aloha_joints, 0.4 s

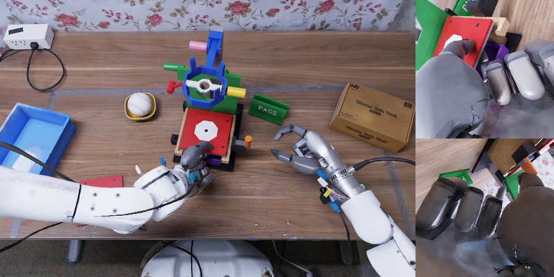R joints -77 -38 -3 -103 -1 14 5, 502 -184 130, 29 85 -44, -93 35 6, 25, tips -46 -143 234, -44 -177 234, -19 -143 134, -1 -140 129, 18 -149 122. L joints -26 38 124 -122 -150 -41 44, 517 -17 99, 66 -74 -16, -18 4 -98, 6, tips -52 157 220, -52 171 222, -29 149 127, -8 150 123, 8 157 114. Camera 149 -4 863, 46 -1 -89, -4 -100 -1
[-0.446, 0.667, 2.160, -2.128, -2.624, -0.711, 0.777, 0.06, -0.052, 0.157, 0.220, -0.052, 0.171, 0.222, -0.029, 0.149, 0.127, -0.008, 0.150, 0.123, 0.008, 0.157, 0.114, -1.337, -0.667, -0.046, -1.801, -0.016, 0.251, 0.082, 0.27, -0.046, -0.143, 0.234, -0.044, -0.177, 0.234, -0.019, -0.143, 0.134, -0.001, -0.140, 0.129, 0.018, -0.149, 0.122]

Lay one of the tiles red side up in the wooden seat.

[-0.425, 0.656, 2.167, -2.101, -2.618, -0.710, 0.758, 0.00, -0.053, 0.157, 0.221, -0.052, 0.171, 0.222, -0.029, 0.149, 0.127, -0.008, 0.150, 0.123, 0.008, 0.157, 0.114, -1.337, -0.667, -0.046, -1.801, -0.016, 0.251, 0.082, 0.29, -0.046, -0.143, 0.234, -0.044, -0.177, 0.234, -0.019, -0.143, 0.134, -0.001, -0.140, 0.129, 0.018, -0.149, 0.122]
